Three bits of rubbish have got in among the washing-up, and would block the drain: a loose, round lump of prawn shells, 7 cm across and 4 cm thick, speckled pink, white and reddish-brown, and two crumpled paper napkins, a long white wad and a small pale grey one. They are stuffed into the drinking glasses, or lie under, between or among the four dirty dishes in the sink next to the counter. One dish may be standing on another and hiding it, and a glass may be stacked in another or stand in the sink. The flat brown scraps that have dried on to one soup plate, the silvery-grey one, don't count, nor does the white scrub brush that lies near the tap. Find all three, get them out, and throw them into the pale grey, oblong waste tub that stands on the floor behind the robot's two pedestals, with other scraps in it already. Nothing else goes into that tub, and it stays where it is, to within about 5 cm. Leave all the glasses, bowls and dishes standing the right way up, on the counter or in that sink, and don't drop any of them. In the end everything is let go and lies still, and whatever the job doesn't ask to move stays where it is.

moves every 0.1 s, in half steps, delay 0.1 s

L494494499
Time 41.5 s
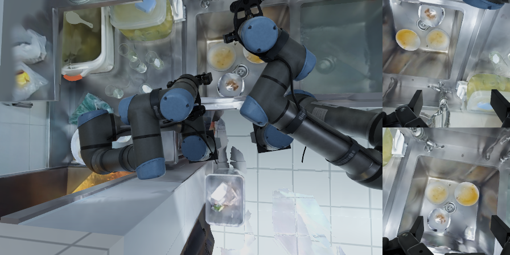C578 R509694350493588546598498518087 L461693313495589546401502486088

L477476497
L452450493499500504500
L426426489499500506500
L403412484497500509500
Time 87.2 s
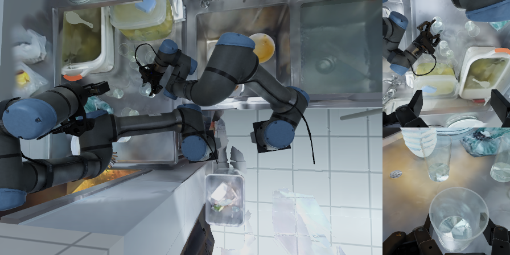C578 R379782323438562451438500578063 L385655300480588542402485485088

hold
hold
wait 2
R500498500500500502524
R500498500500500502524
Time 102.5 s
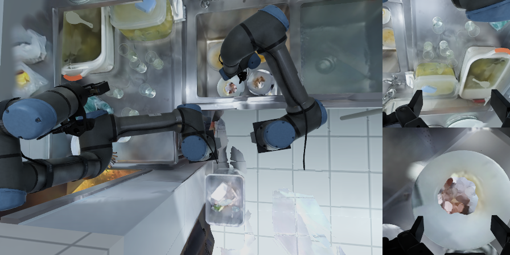C578 R498873352480586453423516562087 L386655300480588542402485485088

R489506483498502514500
R499504494
R504502497
hold
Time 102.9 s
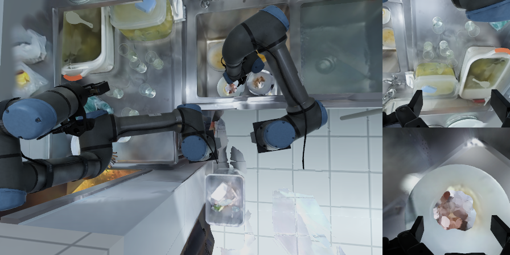C578 R495874349471583453423509563087 L386655300480588542402485485088

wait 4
R492528487502490502500
R476578463505472505500
R471598452505466507500
R481564468503478506500
R495518491500494502500
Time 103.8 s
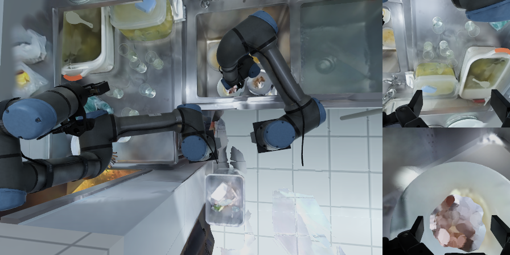C578 R492886343475583451415505552087 L386655300480588542402485485088

hold
hold
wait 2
R498498502500500500460
R498496500500500500460
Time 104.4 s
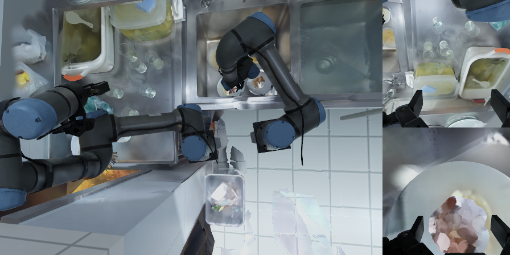C578 R492887342475583450414505551087 L386655300480588542402485485088

R498494500500500500460
R500494500500500500460
R500496500500500500460
R500496500500500500460
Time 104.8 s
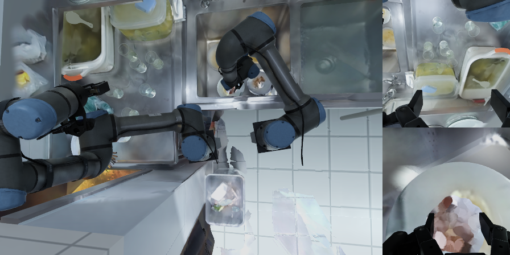C578 R492886343475583450414505551061 L386655300480588542402485485088

R500496500500500500460
R502494498
R500476498
R500458500500500502490
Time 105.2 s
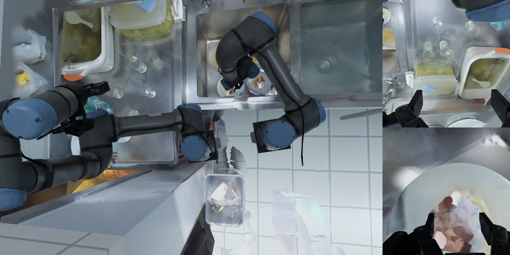C578 R492885342475583450414505551061 L386655300480588542402485485088

R498442502
R500436500
R503408504502494498490
R503384506501490496490
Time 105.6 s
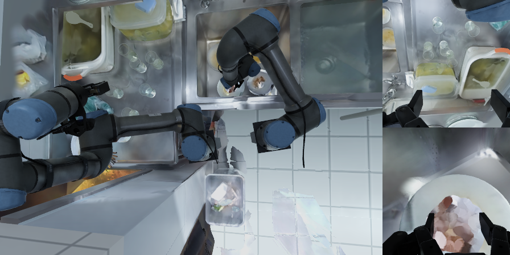C578 R491875343475583450414504551061 L386655300480588542402485485088

R503368508503484493490
R505370505503482491490
R506370501507480491490
R506370497509480491490
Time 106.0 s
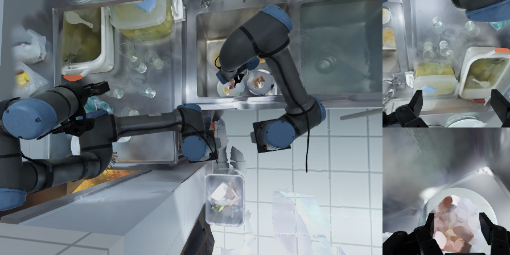C578 R492851344483585450410507542061 L386655300480588542402485485088

R505370491511478490490
R506370487511478490490
R507370481513478490490
R507372477513478490490
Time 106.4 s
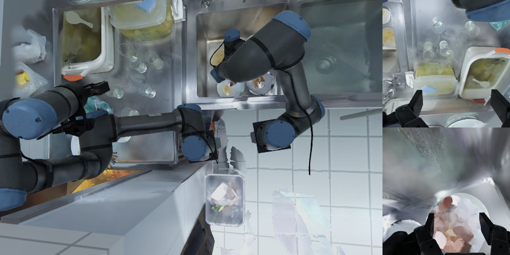C578 R493827342495589454405511530061 L386655300480588542402485485088

R505374469515476490490
R507376463515476492490
R507380450515476492490
R506384443515476494490
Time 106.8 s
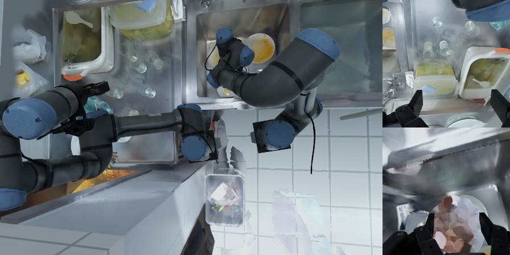C578 R494803337507593463402514517061 L386655300480588542402485485088

R506392430517476493490
R507396424517476493490
R505404412517476493490
R504410406516476496490
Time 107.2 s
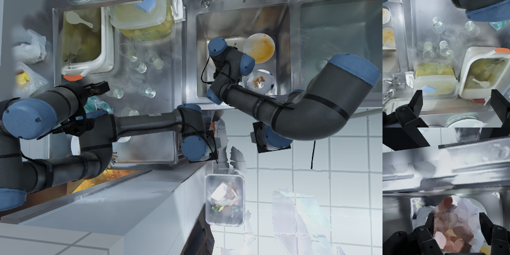C578 R495783324516595474402517504061 L386655300480588542402485485088

R505418400516474496490
R505422398516474496490
R505426394516474498490
R502430393516476500490
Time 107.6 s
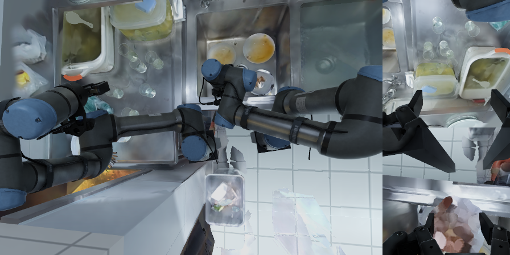C578 R495767305521597487403520490061 L386655300480588542402485485088

R502432393514474500490
R502432393514474500490
R500430391514472502490
R500430393517474504490
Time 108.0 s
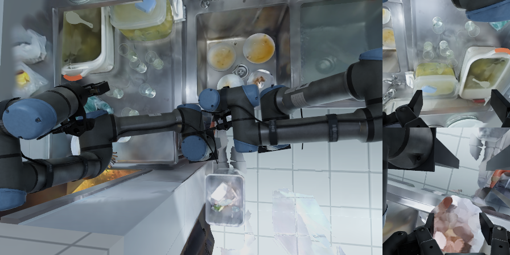C578 R496754285522597500405522476061 L386655300480588542402485485088

R500432393517472506490
R501432397517472506490
R501432397517472508490
R503432396517472508490
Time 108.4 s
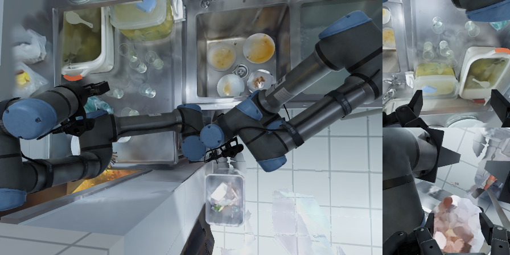C578 R496742265518597514410522462061 L386655300480588542402485485088

R506432394520472511490
R508430392522470511490
R506456430515482508490
R502482471507492503490
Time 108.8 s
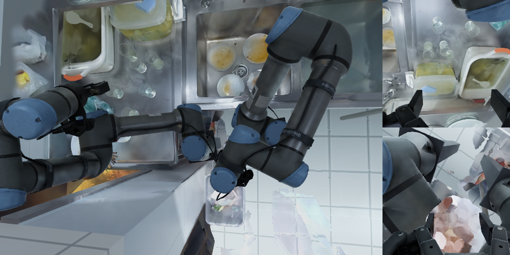C578 R497729246508595529417522449061 L386655300480588542402485485088

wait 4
R497502494
R491504477500496498490
R480508450498490498490
R472512423495484497490
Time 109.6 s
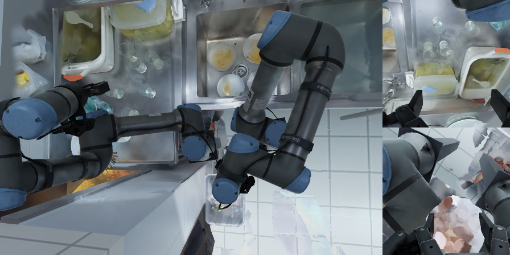C578 R496729242507595530418523447061 L386655300480588542402485485088

R465520398493480497490
R459528377493476495490
R454540355493474495490
R452554339491470495490
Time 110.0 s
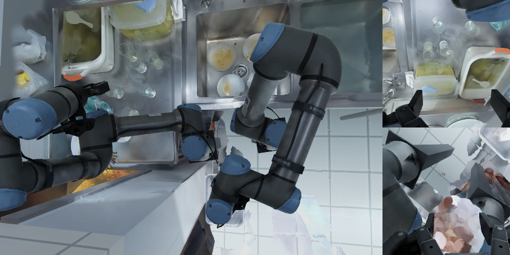C578 R490733223505596527426522436061 L386655300480588542402485485088

R450574327491466493490
R451592317489462494490
R454610313489462494490
R460628312489460496490
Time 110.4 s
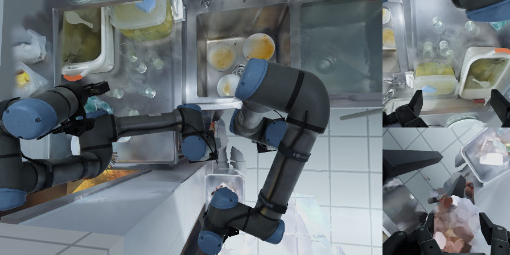C578 R480747191504597522443520420061 L386655300480588542402485485088

R466648315489458496490
R474666324489456496490
R479682333489456496490
R488694350489456496490
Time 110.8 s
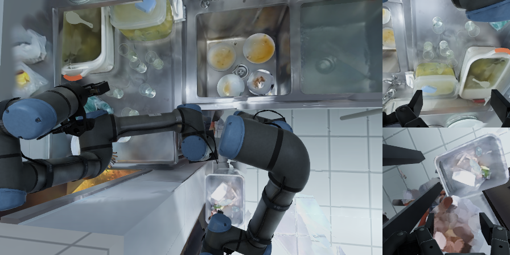C578 R474775157501599516467515407061 L386655300480588542402485485088

R497704369489458496490
R506710388489458496490
R511710409491460497490
R516704429492460499490
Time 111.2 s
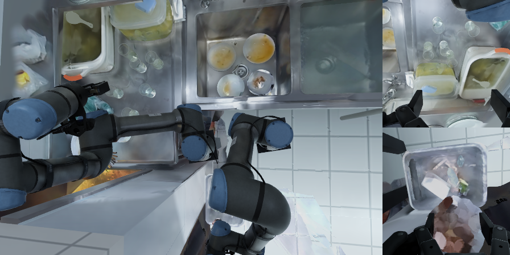C578 R473813134501600509494509401061 L386655300480588542402485485088

R521698448492462499490
R523684466492466499490
R523670480492468499490
R523646493494472499490
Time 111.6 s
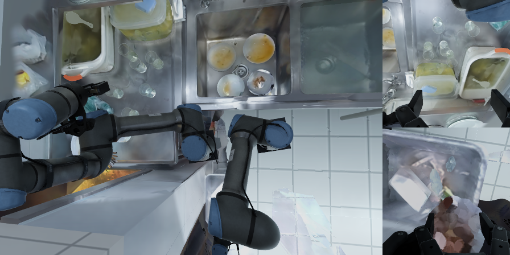C578 R477848124500600503517503402061 L386655300480588542402485485088

R522626501496476499490
R519600505496482499490
R513574506496486501490
R509546503498492500490
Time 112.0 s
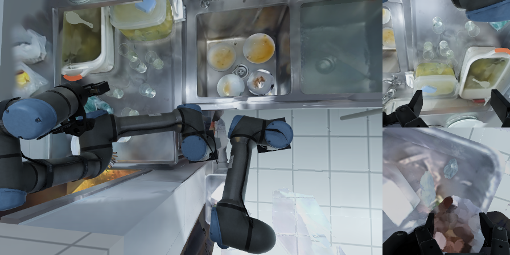C578 R480870125500600500531500405061 L386655300480588542402485485088

R504520499
R502506498
hold
hold
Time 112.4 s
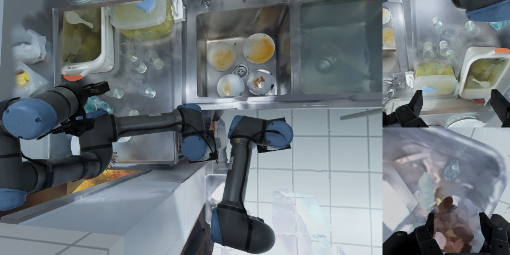C578 R481874125500600500533500406061 L385655300480588542402485485088

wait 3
R500500502500500500526
R500500502500500500526
R500500500500500500526
R500498500500500500520
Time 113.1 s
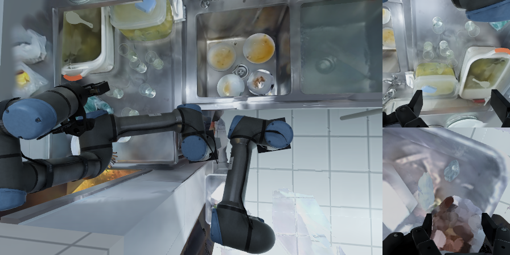C578 R481874125500600500533500406073 L386655300480588542402485485088

R500498500500500500508
hold
R500478500
R500458500
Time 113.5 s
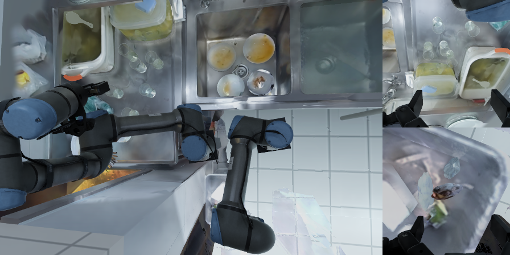C578 R481874125500600500533500406087 L386655300480588542402485485088

R500418498
R500394498
R499374496
R500376498
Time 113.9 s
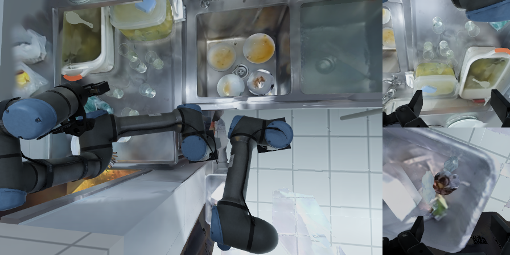C578 R481859125500600500533500406087 L386655300480588542402485485088

R500420498
R500466500
hold
hold
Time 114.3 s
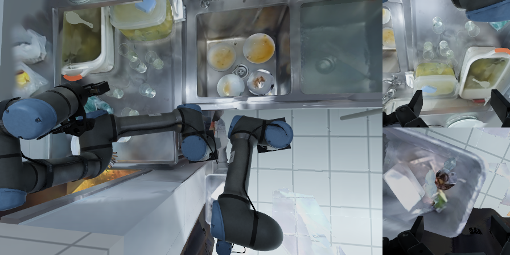C578 R481846125500600500533500406087 L386655300480588542402485485088

hold
hold
hold
hold
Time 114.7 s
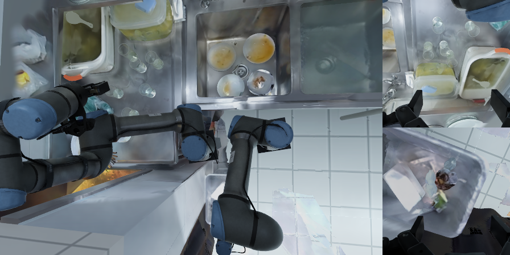C578 R481846125500600500533500406087 L386655300480588542402485485088

hold
hold
hold
hold
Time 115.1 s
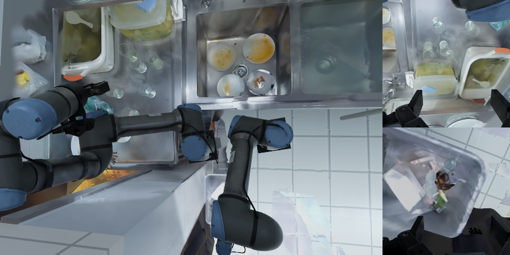C578 R481846125500600500533500406087 L386655300480588542402485485088

hold
hold
hold
hold
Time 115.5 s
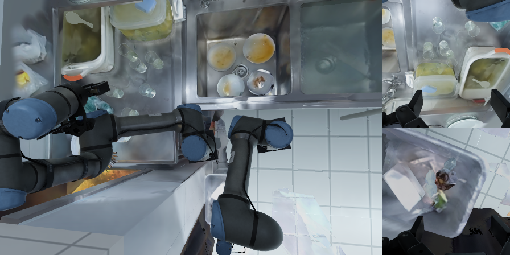C578 R481846125500600500533500406087 L386655300480588542402485485088

done
